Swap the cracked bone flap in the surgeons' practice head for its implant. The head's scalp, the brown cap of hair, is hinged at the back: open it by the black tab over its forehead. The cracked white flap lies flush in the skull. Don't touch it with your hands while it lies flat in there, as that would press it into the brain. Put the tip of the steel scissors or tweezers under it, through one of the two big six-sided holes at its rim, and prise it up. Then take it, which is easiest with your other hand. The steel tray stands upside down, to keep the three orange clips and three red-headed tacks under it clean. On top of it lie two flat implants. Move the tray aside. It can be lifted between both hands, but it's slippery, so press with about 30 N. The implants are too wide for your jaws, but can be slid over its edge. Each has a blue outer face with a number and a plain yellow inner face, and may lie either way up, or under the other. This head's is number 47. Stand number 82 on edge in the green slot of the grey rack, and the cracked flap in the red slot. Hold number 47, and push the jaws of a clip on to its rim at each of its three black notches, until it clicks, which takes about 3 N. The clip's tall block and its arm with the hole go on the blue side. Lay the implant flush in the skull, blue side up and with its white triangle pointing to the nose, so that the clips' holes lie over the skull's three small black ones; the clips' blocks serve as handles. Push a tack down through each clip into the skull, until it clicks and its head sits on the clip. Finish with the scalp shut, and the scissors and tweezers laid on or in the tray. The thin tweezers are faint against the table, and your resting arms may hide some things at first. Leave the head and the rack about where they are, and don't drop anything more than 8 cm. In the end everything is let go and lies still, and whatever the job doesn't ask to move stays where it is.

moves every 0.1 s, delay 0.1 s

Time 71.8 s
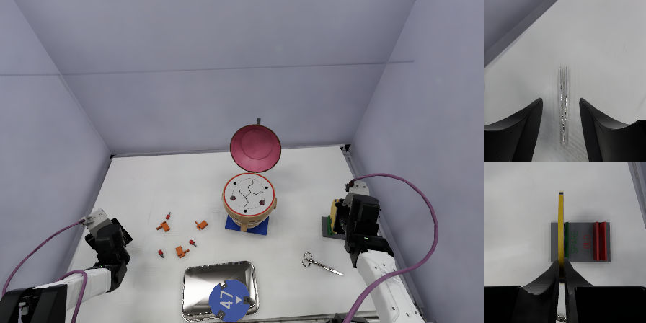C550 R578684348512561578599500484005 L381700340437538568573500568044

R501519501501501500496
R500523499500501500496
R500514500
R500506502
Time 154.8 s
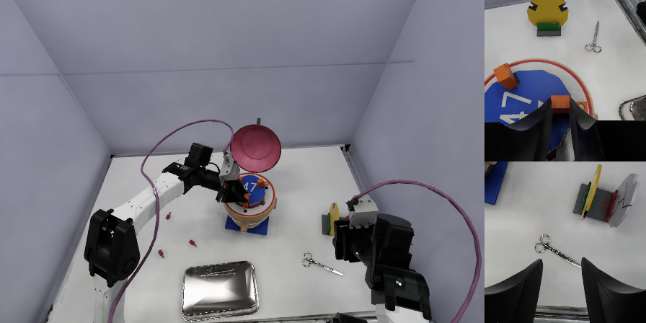C550 R567663321491564577599500512045 L502667357595526483482500402019

L503511498504501500490
L501513498
L501516496501501501490
L500519493
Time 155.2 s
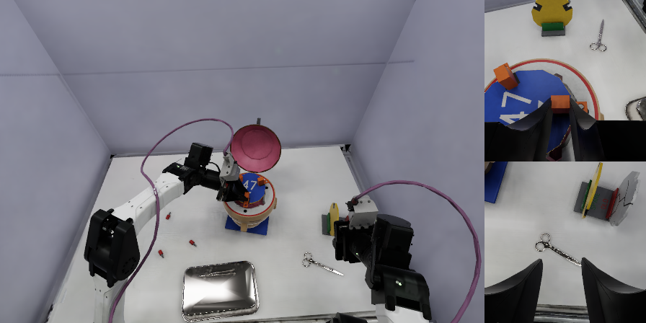C550 R567664321491564576599500512045 L503667358595527485483504402019

L500517493
L500516493497501502490
L500513493497501502490
L500512493498501501490
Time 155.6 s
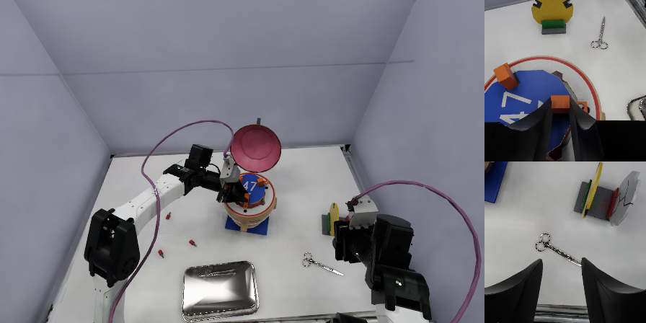C550 R567664321491564576599500512045 L502668358595527485483505402019

L500512493
L500512493498501501490
L500510493497501501490
L501504495
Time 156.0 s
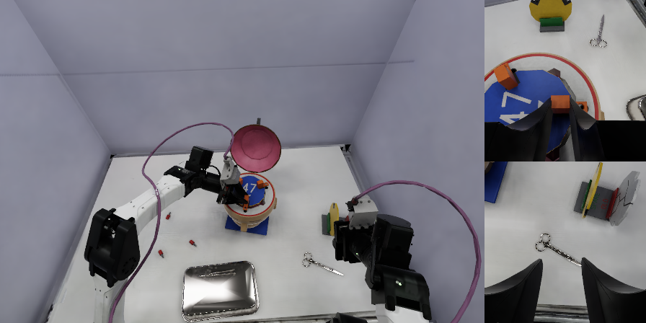C550 R567664321491564576599500512045 L502670358595527485483504402019

L501501497
L500501497
L500501498
hold
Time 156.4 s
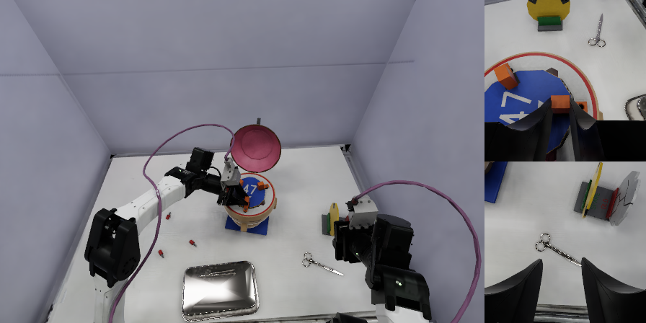C550 R567664321491564576599500512045 L503672357595528484482503402019

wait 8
L500499498498500501490
L500500496496500501490
L500500496496500501490
L500500496496500501490
L499501501498499501490
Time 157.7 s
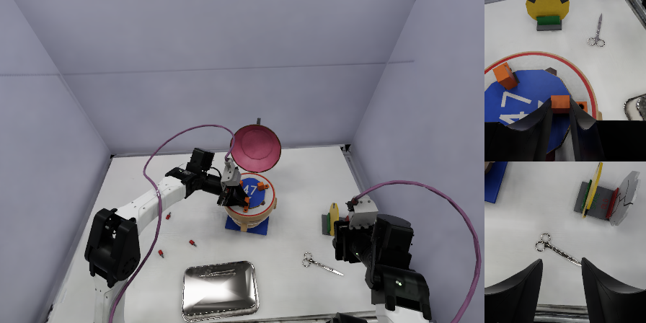C550 R567664321491564576599500512045 L503672357595528484482502402019

L498501505500498501490
L498502506501498500490
L499502506503498500490
L500504503503499499490
L501505500
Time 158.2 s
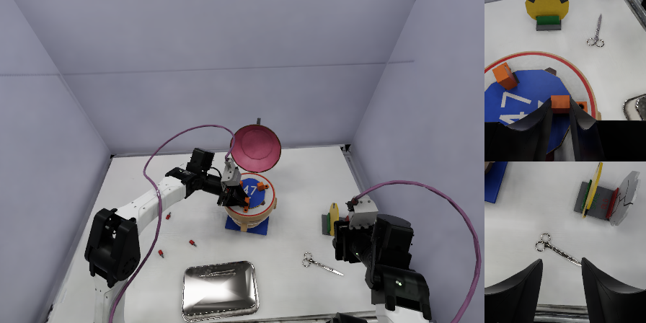C550 R567664321491564576599500512045 L503672357595528484482502402019

L500504500
L500503500
L500503500
L500503500
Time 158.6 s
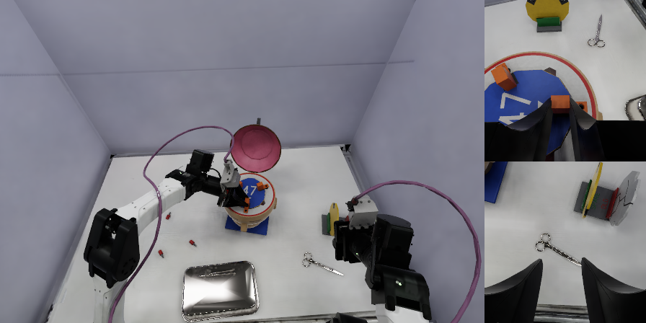C550 R567664321491564576599500512045 L503673356595526484482503402019

L500503500
L500503500
L500503500
L500503501
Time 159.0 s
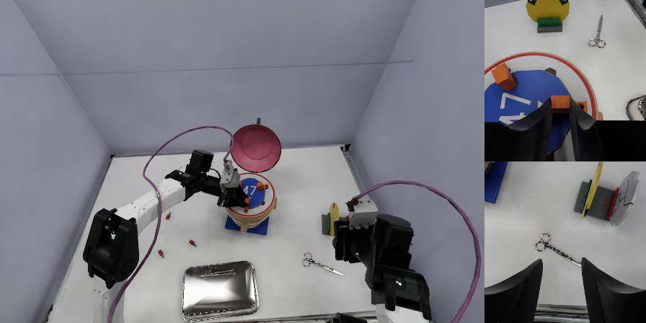C550 R567664321491564576599500512045 L503673356595526484482504402019

L500503501
L500503501
L500503501
L500503500
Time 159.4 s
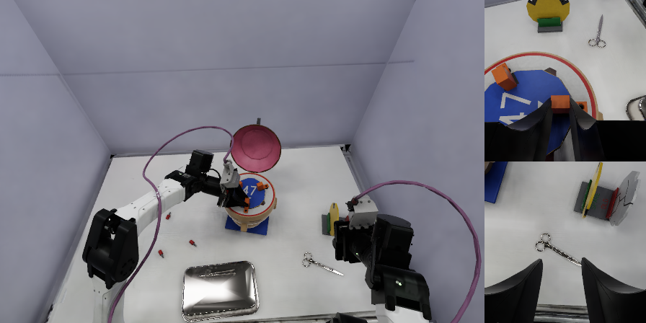C550 R567664321491564576599500512045 L503673356595526484483504402019

L500503501
L500503501
L500503501
L500503500
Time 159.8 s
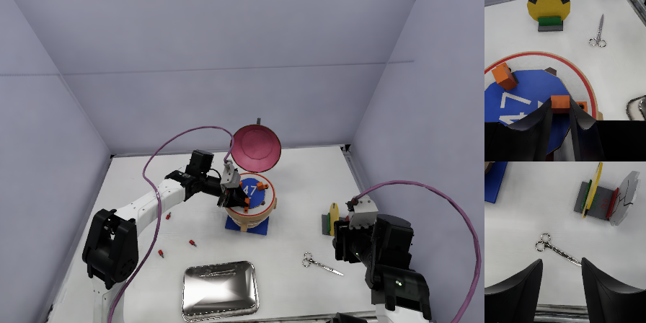C550 R567664321491564576599500512045 L503673356595527485483504402019

L499503500499500503490
L498503501499500505490
L498503501499500505490
L498503501499501503490
L499504502
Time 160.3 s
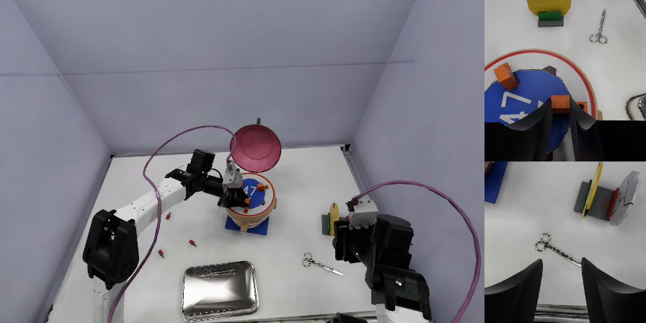C550 R567664321491564576599500512045 L503673356594531486484504401019

L500505501
L500505502
L500505502
L500505502
L500505502
L500505502
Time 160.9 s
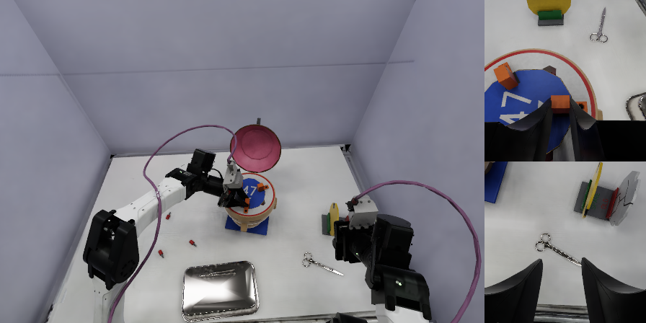C550 R567664321491564576599500512045 L503673356594532486484505401019

L499505502
L499504501
L499504501
L500504501
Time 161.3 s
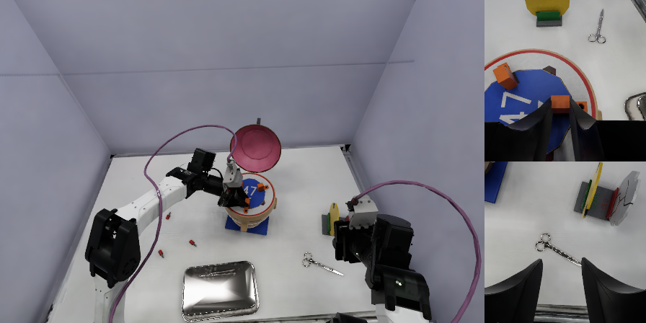C550 R567664321491564576599500512045 L503673356594531484483503402019

L500504501
L500504501
L500504501
L500503501
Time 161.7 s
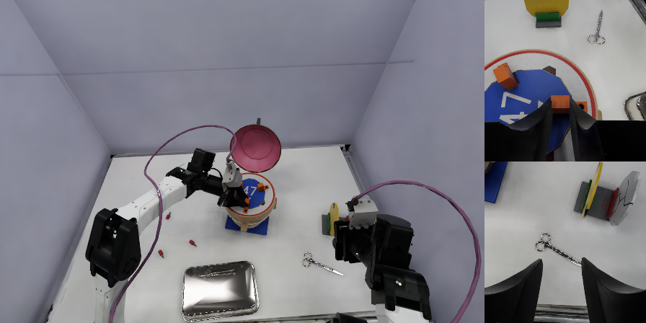C550 R567664321491564576599500512045 L503673356594530484482503402019

L500503501
L500503501
L500503501
L500504501500499501514
L500503501500499501511
L500503501500499501510
L500498499
hold
